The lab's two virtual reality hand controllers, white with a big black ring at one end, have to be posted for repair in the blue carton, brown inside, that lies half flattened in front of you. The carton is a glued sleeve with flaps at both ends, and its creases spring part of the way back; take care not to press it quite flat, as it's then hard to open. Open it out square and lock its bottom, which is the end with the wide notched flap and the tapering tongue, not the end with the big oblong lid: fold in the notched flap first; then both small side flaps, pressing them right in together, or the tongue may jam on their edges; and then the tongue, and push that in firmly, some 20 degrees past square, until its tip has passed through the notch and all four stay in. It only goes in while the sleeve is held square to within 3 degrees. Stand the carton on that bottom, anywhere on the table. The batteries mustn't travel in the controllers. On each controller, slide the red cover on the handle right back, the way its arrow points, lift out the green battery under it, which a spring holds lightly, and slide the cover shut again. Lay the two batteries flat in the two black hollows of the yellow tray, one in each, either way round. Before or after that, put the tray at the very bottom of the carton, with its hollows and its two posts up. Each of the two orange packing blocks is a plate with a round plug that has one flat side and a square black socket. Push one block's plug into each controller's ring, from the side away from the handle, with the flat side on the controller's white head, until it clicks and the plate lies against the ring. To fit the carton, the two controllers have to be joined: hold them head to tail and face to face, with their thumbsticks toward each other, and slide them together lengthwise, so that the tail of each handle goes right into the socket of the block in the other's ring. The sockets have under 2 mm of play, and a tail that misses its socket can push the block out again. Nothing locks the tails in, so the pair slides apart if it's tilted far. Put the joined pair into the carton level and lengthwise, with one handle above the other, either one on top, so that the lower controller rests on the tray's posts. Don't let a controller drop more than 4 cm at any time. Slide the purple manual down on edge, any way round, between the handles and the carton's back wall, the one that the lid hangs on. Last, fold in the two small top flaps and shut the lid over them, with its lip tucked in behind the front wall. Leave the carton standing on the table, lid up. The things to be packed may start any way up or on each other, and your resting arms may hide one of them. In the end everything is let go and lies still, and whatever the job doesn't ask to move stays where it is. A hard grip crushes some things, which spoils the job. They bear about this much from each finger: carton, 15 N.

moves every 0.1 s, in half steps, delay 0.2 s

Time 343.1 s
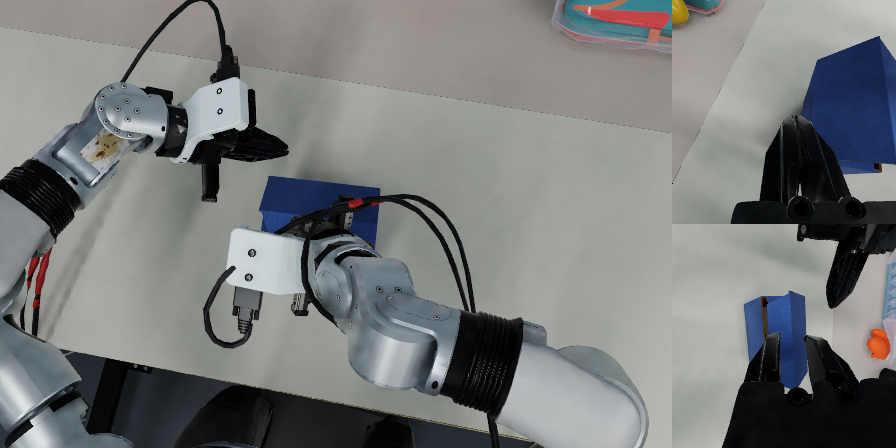C576 R490674289466582547515455588017e541630249 L486688316583555504507496400000e430650275

R502510501510488468506 L504544513503518510500
R502508501507490473500 L500538506502514506500
R506504507505496482500 L499526502501508504500
R506504507505496482500 L496520499501504502500
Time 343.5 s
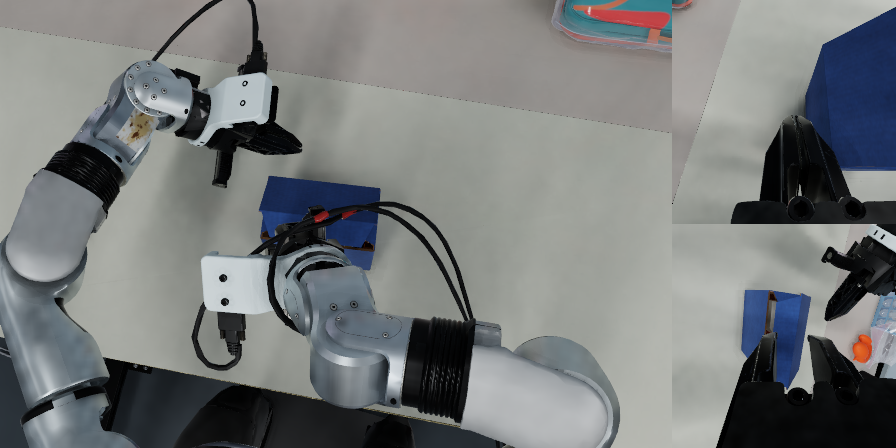C576 R488675287476585548495450587022e535627250 L490696318581558492492497400000e439655280

R504504505505494482500 L498520492
R504504505507494481500 L500524492
R504504507508496483500 L503522489498504501500
R506502507506498486500 L504520491
